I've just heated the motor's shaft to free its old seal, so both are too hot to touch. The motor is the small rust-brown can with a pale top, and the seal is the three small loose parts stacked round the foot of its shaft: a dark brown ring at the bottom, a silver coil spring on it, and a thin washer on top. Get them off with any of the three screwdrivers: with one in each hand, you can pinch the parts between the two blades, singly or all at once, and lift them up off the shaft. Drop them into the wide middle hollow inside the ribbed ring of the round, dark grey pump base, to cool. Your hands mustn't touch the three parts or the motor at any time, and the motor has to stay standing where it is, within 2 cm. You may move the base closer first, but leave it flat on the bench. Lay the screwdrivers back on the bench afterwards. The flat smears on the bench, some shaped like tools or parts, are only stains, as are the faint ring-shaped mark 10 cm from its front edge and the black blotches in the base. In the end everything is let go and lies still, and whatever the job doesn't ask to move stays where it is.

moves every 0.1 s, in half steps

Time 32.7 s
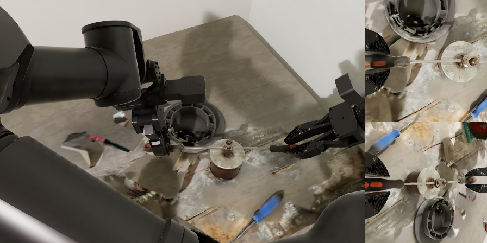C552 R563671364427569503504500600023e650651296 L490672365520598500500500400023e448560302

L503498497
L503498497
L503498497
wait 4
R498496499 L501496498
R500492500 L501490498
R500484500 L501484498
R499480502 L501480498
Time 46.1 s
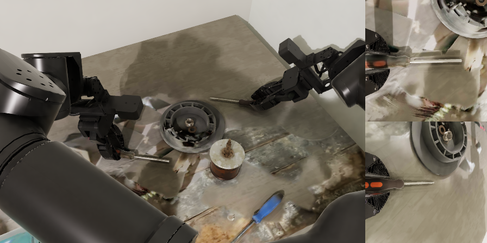C552 R553693419433573517525500597023e632640333 L458695376520598495479500402023e450583311

L502504501
hold
R496498498
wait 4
R499498502500498500538 L502500501500500500538
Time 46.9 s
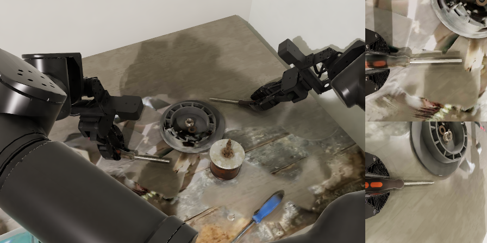C552 R552693419433573517524500597023e632639333 L458695376520598496479500402023e450583311

R499500502500500500538 L502500501500500500538
R502502501500500500533 L500500500500500500533
R501502498500500500515 L498500499500500500514
hold
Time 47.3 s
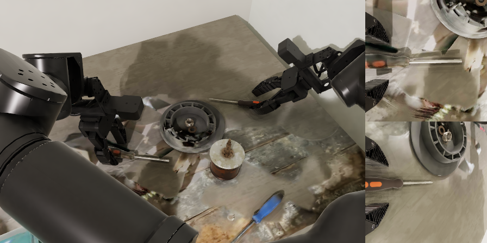C552 R552692419433572517524500597059e632639333 L458695376520598496479500402059e450583311

L500500500
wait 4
R502482501 L500482500
R500462500 L500462500
R499436502 L499438502
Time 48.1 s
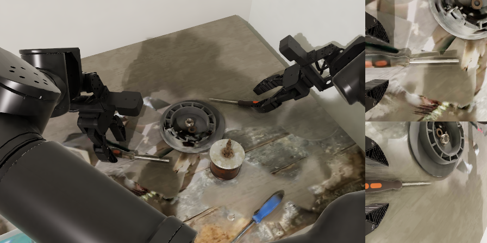C552 R553690419433573516524501597060e632639333 L458692376520598495479500402060e449581310

R498420504 L500424500
R498412506 L501416503
R498412506 L501416503
R498446506 L501450503
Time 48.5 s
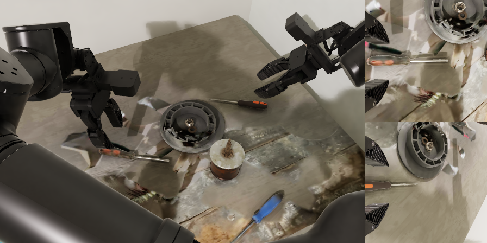C552 R552673419433573516524500597060e634636337 L458675376520598496479500402060e447572305

R498480506 L499484502
hold
hold
hold
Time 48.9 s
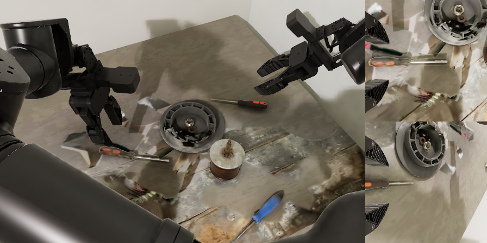C552 R552672419433572517524500597060e634635337 L458674376520598496479500402060e446571304

hold
hold
hold
hold
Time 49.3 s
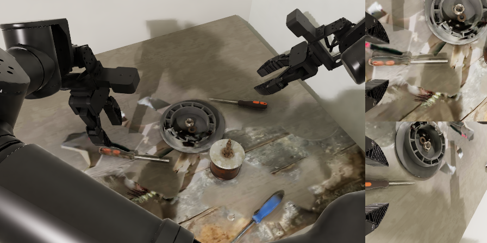C552 R552672419433573517524500597060e634635337 L458674376520598496479500402060e446571304

hold
hold
hold
hold
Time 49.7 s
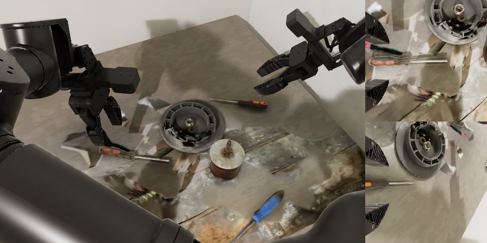C552 R552672419433573517524500597060e634635337 L458674376520598496479500402060e446571304

done
